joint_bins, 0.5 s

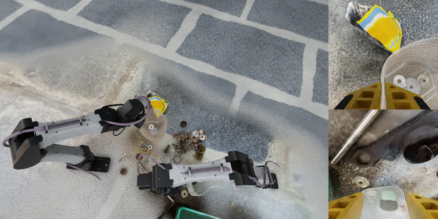R joints 99 131 112 -86 1 2, -54 -21 66, 5 -25 -97, 99 12 2, 47. L joints -54 73 45 -25 -16 -20, 232 160 133, 57 -31 -76, -47 -88 0, 3. Camera -135 34 888, 47 3 -88, 9 -100 2

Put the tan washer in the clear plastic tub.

129 127 127 129 129 128 129 128 128 128 128 128 128 0
